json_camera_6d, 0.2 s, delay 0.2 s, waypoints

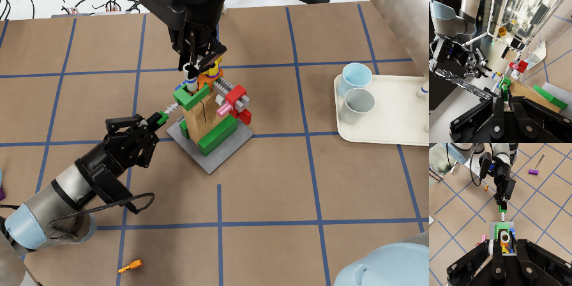R -49 -140 606, -20 62 76, -68 -64 34, 23. L -115 -47 648, 72 -65 24, 41 68 61, 10. Camera 809, -4 -41 -91
{"right": {"position": [-0.049, -0.140, 0.606], "rotation": [-0.702, 0.453, -0.549, -0.684, -0.644, 0.343], "gripper": 0.023}, "left": {"position": [-0.115, -0.047, 0.648], "rotation": [0.558, 0.344, -0.755, 0.407, 0.680, 0.611], "gripper": 0.010}}

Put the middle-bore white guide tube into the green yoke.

{"right": {"position": [-0.048, -0.136, 0.612], "rotation": [-0.704, 0.449, -0.550, -0.684, -0.638, 0.354], "gripper": 0.000}, "left": {"position": [-0.113, -0.047, 0.650], "rotation": [0.555, 0.345, -0.757, 0.411, 0.677, 0.610], "gripper": 0.000}}
